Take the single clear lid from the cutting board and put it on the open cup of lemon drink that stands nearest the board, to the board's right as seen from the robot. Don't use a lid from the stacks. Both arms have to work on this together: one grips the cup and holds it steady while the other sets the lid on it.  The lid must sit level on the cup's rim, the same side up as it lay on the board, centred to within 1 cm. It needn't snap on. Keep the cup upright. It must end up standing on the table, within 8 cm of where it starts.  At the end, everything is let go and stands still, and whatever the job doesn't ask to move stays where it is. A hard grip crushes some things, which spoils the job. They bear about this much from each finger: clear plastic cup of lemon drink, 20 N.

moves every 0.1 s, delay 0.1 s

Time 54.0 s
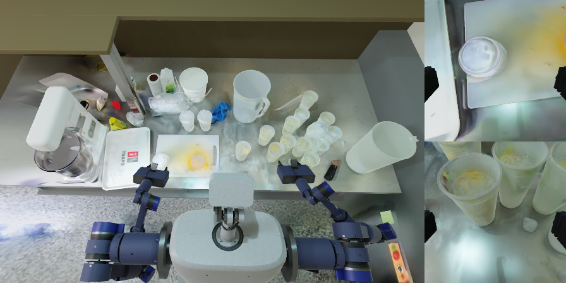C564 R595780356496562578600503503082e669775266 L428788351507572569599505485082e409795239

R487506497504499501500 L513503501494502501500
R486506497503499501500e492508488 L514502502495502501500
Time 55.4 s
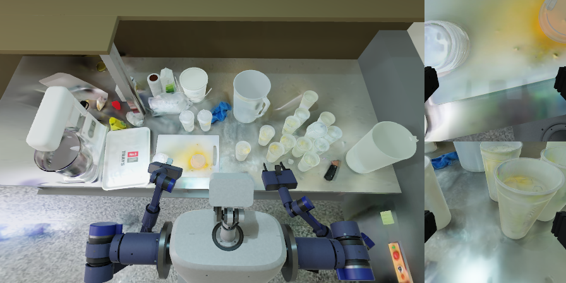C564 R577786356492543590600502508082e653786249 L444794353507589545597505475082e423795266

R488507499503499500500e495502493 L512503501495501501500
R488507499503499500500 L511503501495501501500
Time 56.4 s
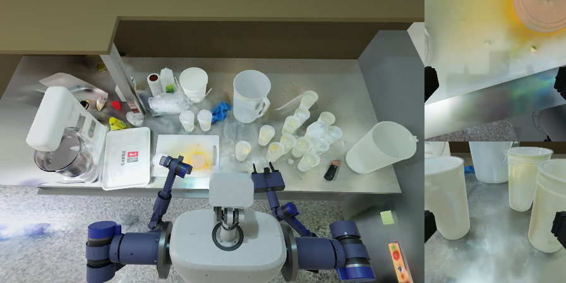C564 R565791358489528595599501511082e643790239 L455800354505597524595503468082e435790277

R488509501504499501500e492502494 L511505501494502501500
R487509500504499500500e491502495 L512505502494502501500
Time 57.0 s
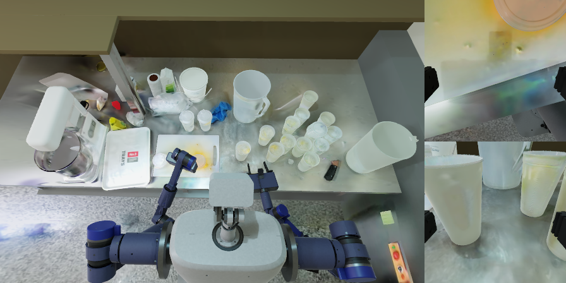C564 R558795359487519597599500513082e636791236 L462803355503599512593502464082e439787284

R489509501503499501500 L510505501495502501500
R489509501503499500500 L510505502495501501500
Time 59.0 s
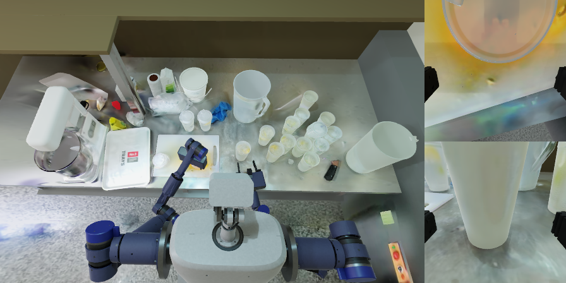C564 R545806365485509599599499515082e622794236 L473811360500600499592499460082e439782295

R499505499 L502501501
R499505499 L502500501
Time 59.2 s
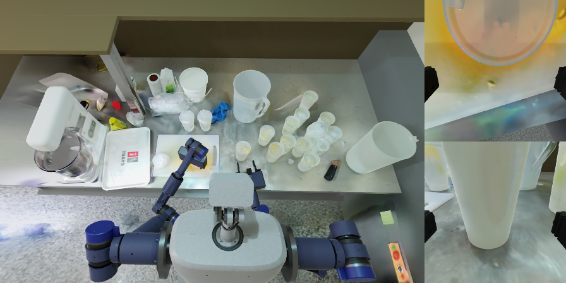C564 R545806365485509599599499515082e622794237 L473811361500600499592499460082e439782295

R498505499 L502500501e494500503
R498504499 L502500501e493500504
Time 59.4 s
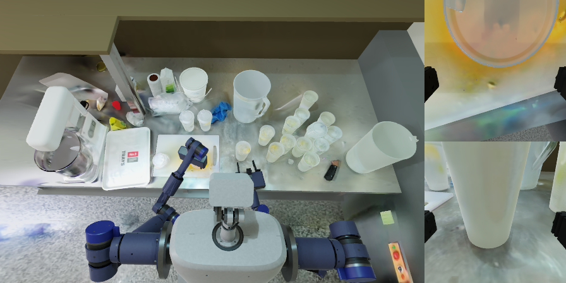C564 R545807366485509599599499515082e622794237 L473811361500600499592499461082e438781296

R499504499 L501500502
R499505499 L502500501
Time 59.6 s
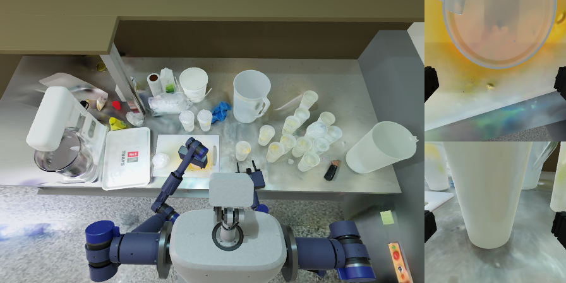C564 R545807366485509599599499515082e622794237 L473811362500600499592499460082e438781297

R498505500 L502501501
R498505500 L502501501
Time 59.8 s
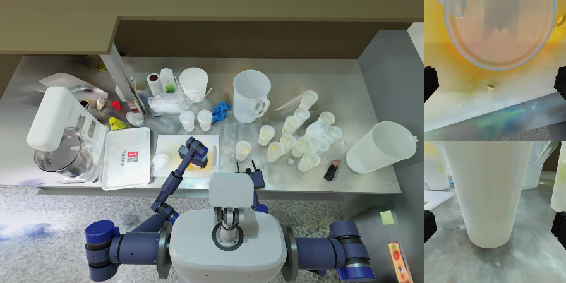C564 R545807366485509599599499515082e621795237 L473811362500600499592499460082e437781297

R499505499 L502500501
R499504498
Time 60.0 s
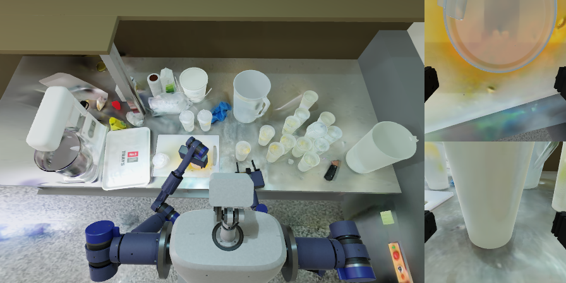C564 R544808367485509599599499515082e621795238 L473811362500600499592499460082e437781297

R499503498 Le495500502
R499503498 Le495501501
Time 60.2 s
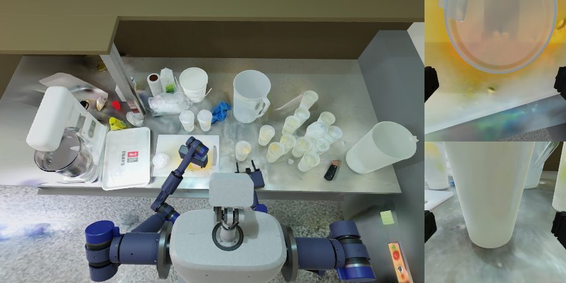C564 R544808367485509599599499515082e621795238 L474811363500600499592499460082e437781297

R499503498
R500503498
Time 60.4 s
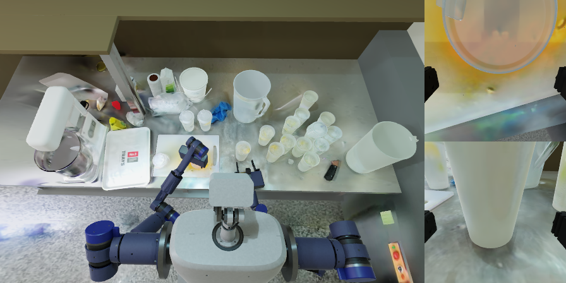C564 R544808367485509599599499515082e621795238 L474811362500600499592499461082e436781298

R500502499
hold
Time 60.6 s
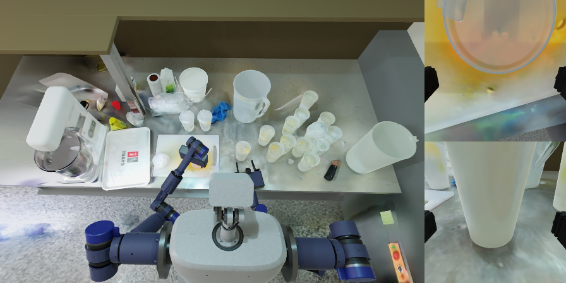C564 R544808366485509599599499515082e621795238 L474811363500600499592500461082e437781298

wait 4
R498502505 L501504501
R496503510 L501507501
R497502509 L501505501
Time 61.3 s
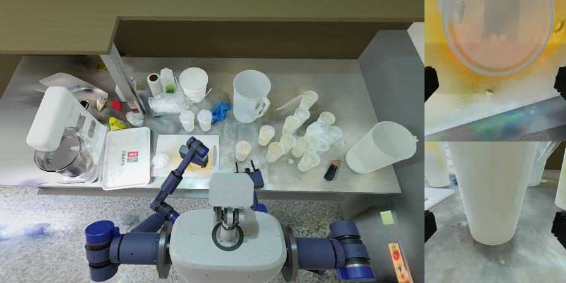C564 R543809367485509598599499515082e620795238 L474812363500600500592499460082e436781298

R498502508 L501506500
R498502509 L501507500
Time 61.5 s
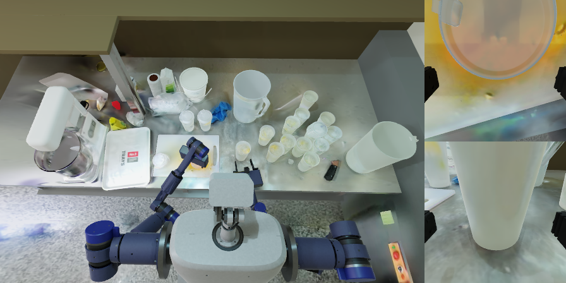C564 R542810369484509598599499516082e619795240 L474813363500600500592499460082e436781298

R498501508 L500506500
R498500508 L500505501
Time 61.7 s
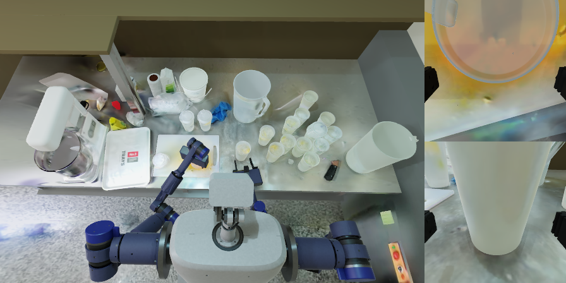C564 R542810371484509598599499516082e619795241 L475814363501600499592499460082e436781297

R498500508 L501505501
R498500507 L501504502
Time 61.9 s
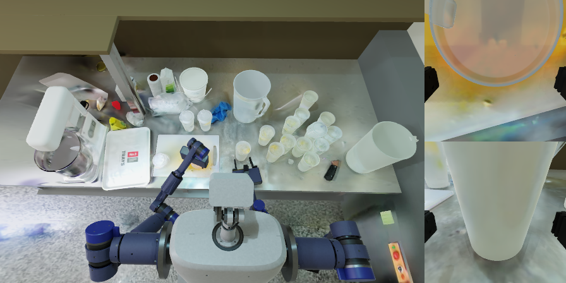C564 R542810372484509598599499516082e618795242 L475815363501600499592499460082e436781297

R499500504 L500502501
R500500504 L501501502
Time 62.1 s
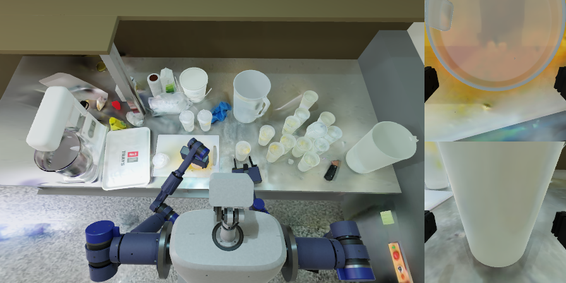C564 R541810373484509598599499516082e618796243 L475816364500600499592499461082e436782297

R499500505 L502501504e495499505
R499500505 L502500504e495498505
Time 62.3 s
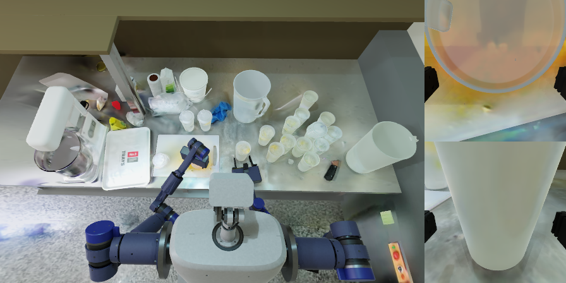C564 R541810375484509598599499516082e617796244 L475817364500600499592499460082e435781298

R499500504 L500500504
R499500504 L501500503
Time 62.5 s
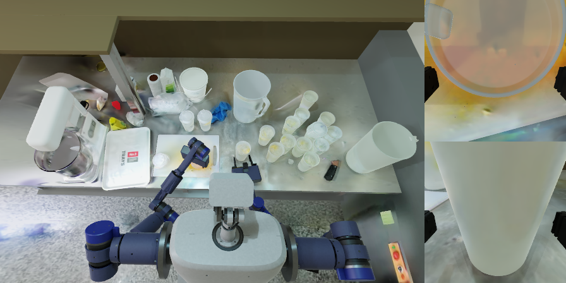C564 R541810375484509598599499516082e617796245 L475817365500600499592499460082e435781298

R499500504 L502500503
R500500504 L502500503
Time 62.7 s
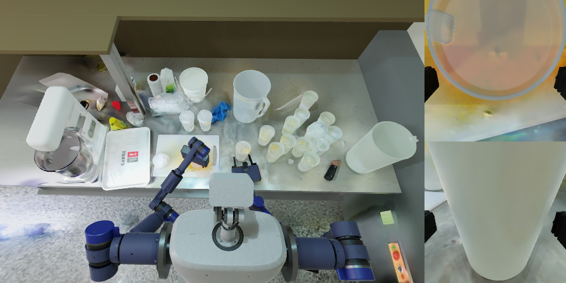C564 R541810376484509598599499516082e617796245 L475817365500600499592500460082e435781299

R500500503 L501500503
R500500502 L501500503
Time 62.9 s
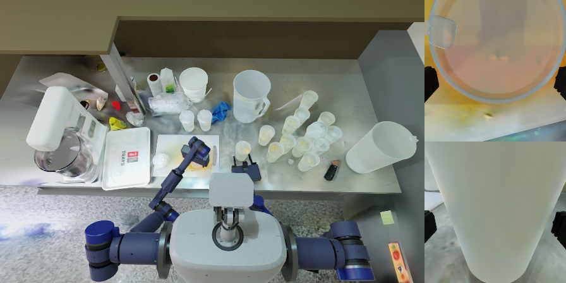C564 R541810377484509598599499516082e616796246 L476817366500600499592500460082e435780299

R499500502 L501500502
R499500503 L501500502
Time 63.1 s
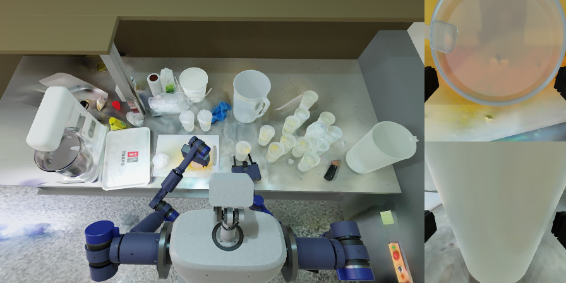C564 R541810377484509598599499516082e616796246 L476817366500600499592500460082e435780300

R500500503 L501500502
R500500502 L501500502
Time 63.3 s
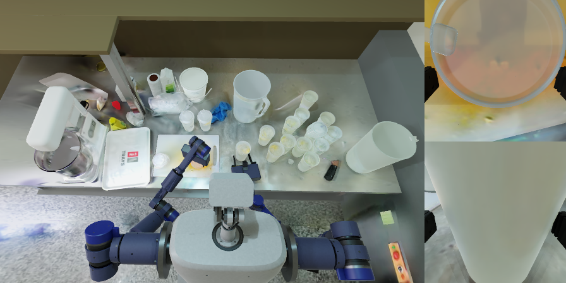C564 R541810378484509598599499516082e616796247 L476817367500600499592500460082e435780300

R499500502 L501500502
R499499502
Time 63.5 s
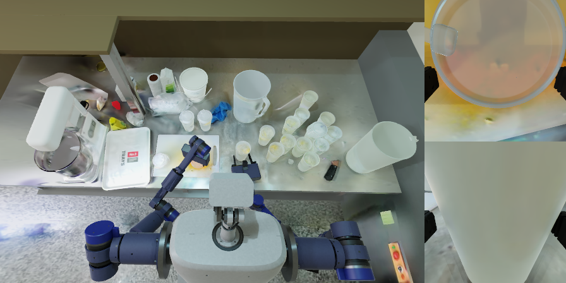C564 R541810378484509598599499516082e616796247 L476817367500600499592500460082e435780300

R500499502
R500500502 L501500501
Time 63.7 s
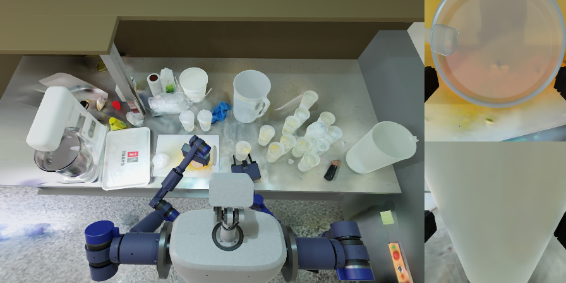C564 R540810379484509598599499516082e616796247 L476817368500600499592500460082e435779301

R500500502
R500500502 L501500501
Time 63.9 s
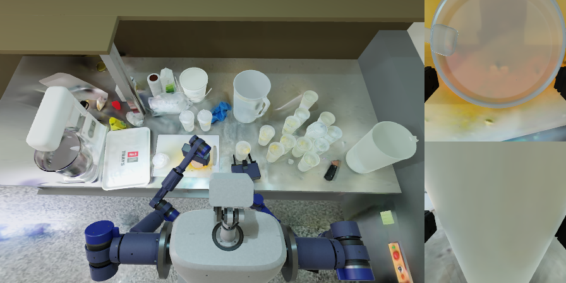C564 R540810379484509598599499516082e616796248 L476817368500600499592500460082e435779301

R500500502
R499500502
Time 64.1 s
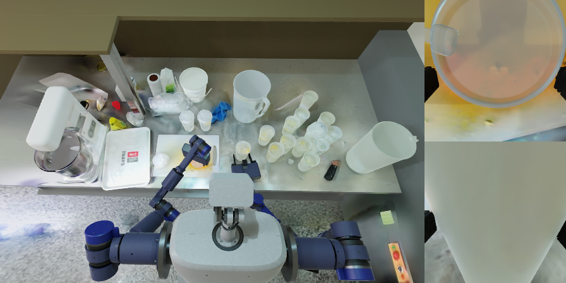C564 R540810379484509598599499516082e615796248 L476817368500600499592500460082e435779301

Le495500502
Le495500502
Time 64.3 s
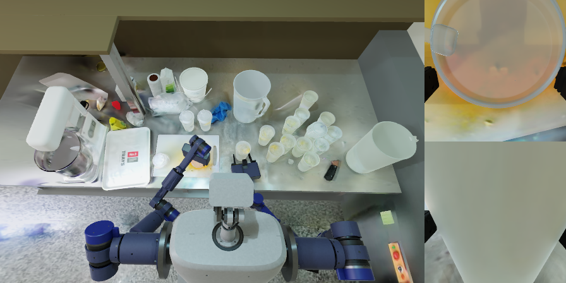C564 R540810380484509598599499516082e615796248 L477817368500600499592499460082e435779301

hold
hold
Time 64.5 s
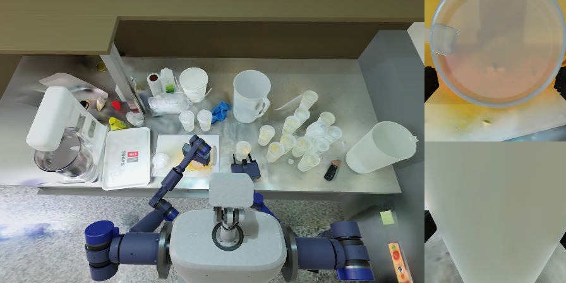C564 R540810380484509598599499516082e615796248 L477817368500600499592499460082e435779301

hold
R500500500500500500495 L500500500500500500495
R500500500500500500495 L500500500500500500495
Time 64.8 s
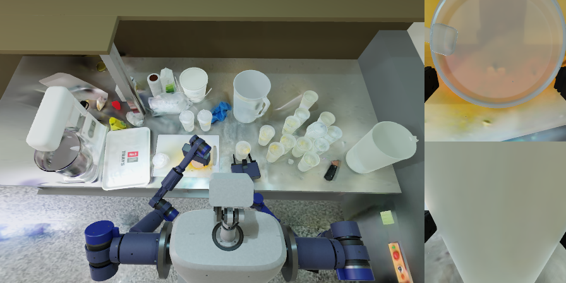C564 R540810380484509598599499516081e615796248 L477817368500600499592499460081e435779301

R500500500500500500494 L500500500500500500494
R500500500500500500494 L500500500500500500495
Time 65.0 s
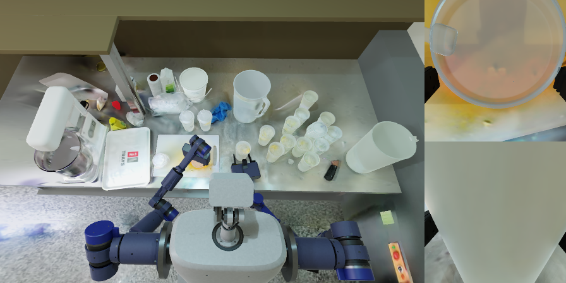C564 R540810380484509598599499516077e615796248 L477817368500600499592499460081e435779302

R500500500500500500494 L500500500500500500495
R500501500500500500494 L500500500500500500507
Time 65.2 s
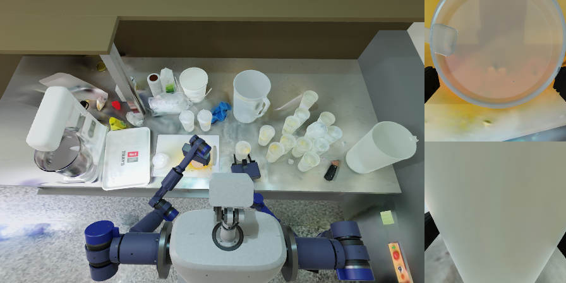C564 R540810380484509598599499516074e615796248 L477817368500600499592499460081e435779302

R500500500500500500494
R500500500500500500494
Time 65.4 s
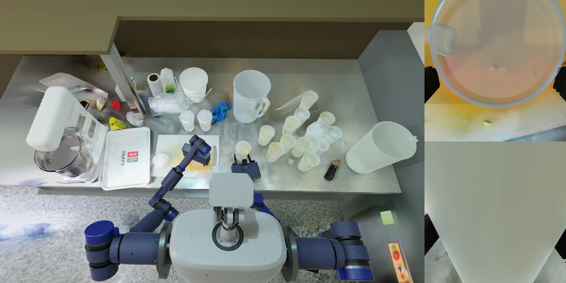C564 R540810380485509598599499516070e615796248 L477817368500600499592499460081e435779302

R500500500500500500494
R500500500500500500494
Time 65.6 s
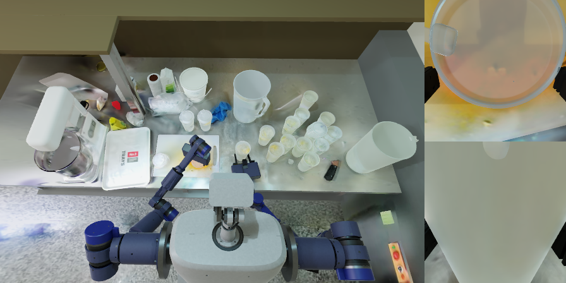C564 R541810380485509598599499515067e615796248 L477817368500600499592499460081e435779302

R500500500500500500495
R500500500500500500495
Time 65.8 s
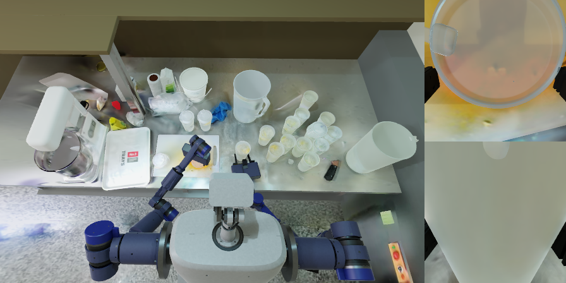C564 R541810380485509598599499515067e615796248 L477817368500600499592499460081e435779302

R500500500500500500507
hold
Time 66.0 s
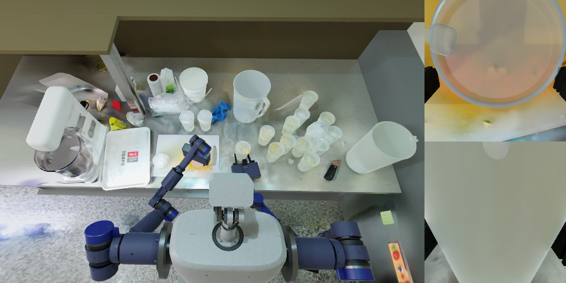C564 R541810380485509598599499515067e615796248 L477817368500600499592499460081e435779302

hold
hold
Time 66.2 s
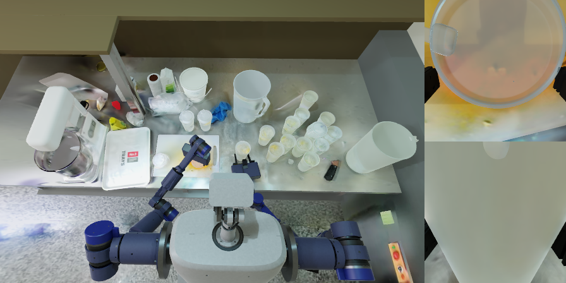C564 R541810380485509598599499515067e615796248 L477817368500600499592499460081e435779302

L501487501501501499500
L503474501
L511462501501505499500
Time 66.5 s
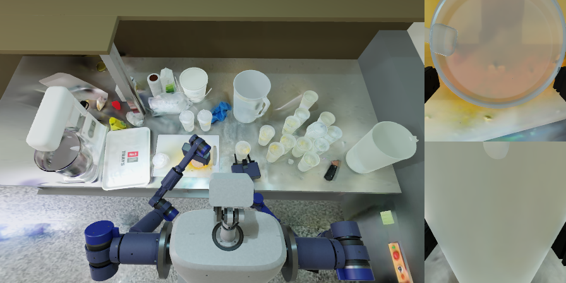C564 R541810380485509598599499515067e615796248 L477814368501600500591499460081e435778303

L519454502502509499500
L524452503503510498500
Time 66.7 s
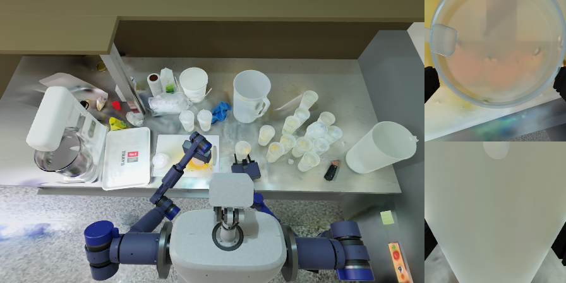C564 R541810380485509598599499515067e615796248 L481803368502600501589499454079e438774307

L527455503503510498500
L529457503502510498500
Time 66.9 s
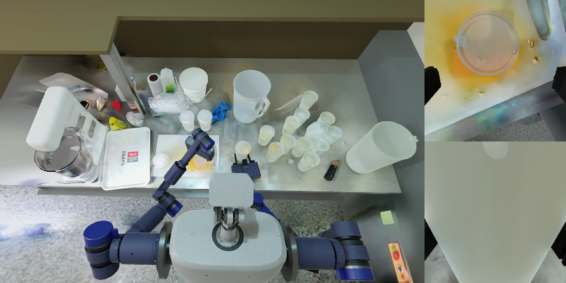C564 R541810380485509598599499515067e615796248 L485795369503600502586498449079e441771309

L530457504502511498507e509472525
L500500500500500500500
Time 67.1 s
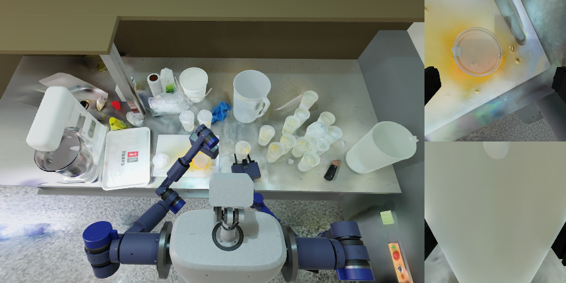C564 R541810380485509598599499515067e615796248 L491786369505600503582498442078e444767313

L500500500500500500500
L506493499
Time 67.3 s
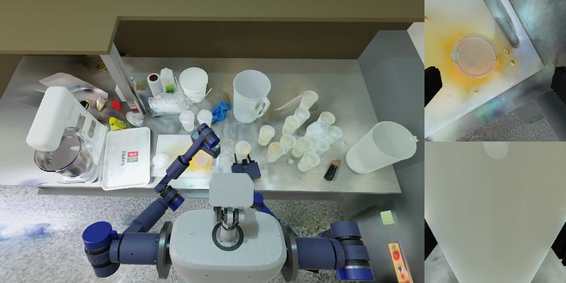C564 R541810380485509598599499515067e615796248 L492786369505600503582498442077e443765315

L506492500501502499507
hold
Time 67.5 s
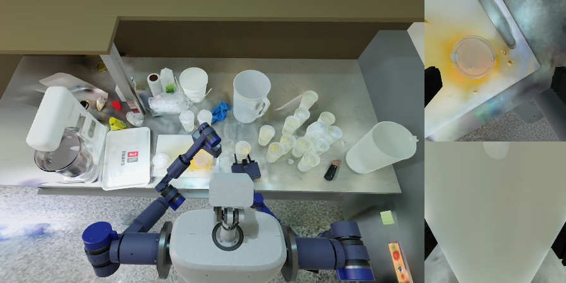C564 R541810380485509598599499515067e615796248 L493784369506600504581498441076e444764316

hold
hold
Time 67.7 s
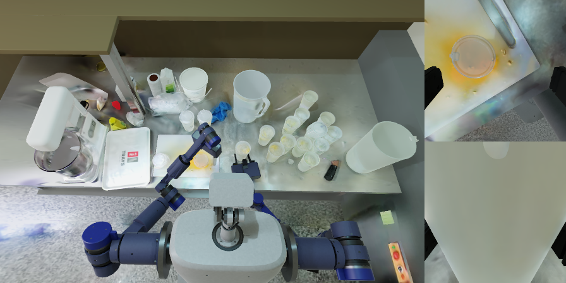C564 R541810380485509598599499515067e615796248 L493784369506600504581498441075e444764316

hold
L496504497499499501514
L492507494499498501507
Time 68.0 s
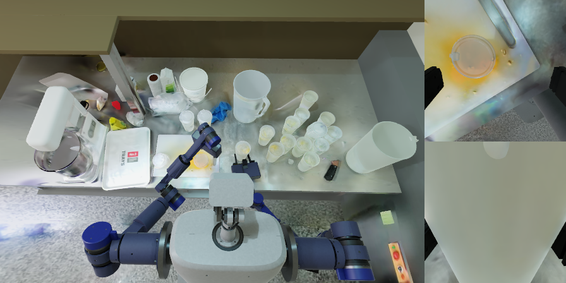C564 R541810380485509598599499515067e615796248 L493784369505600503581498441078e443765315

L490508493500497500500
L490508493500497500500e485508499
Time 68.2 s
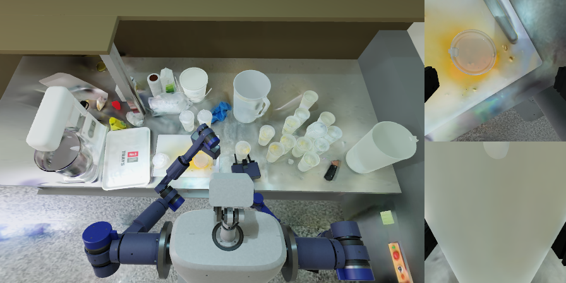C564 R541810380485509598599499515067e615796248 L491786368505600503581497442081e442766315

L490508493499497501500e483506501
L490507495
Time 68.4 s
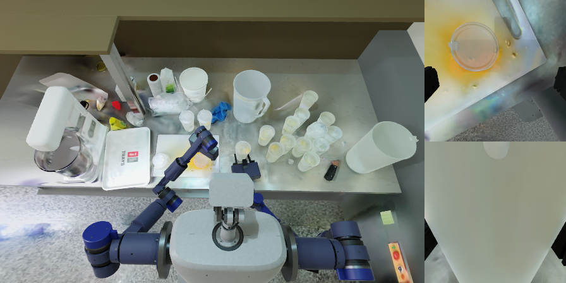C564 R541810380485509598599499515067e615796248 L489787366505600503583498444081e440767314

L491507495499498500500
L491508494499497500500
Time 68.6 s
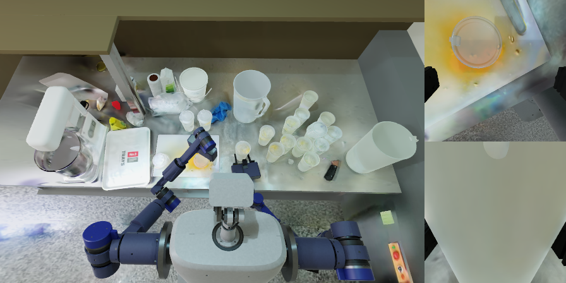C564 R541810380485509598599499515067e615796248 L487789365504600503583498445081e438769314

L491509493500497501500
L491510493500497501500e485506498
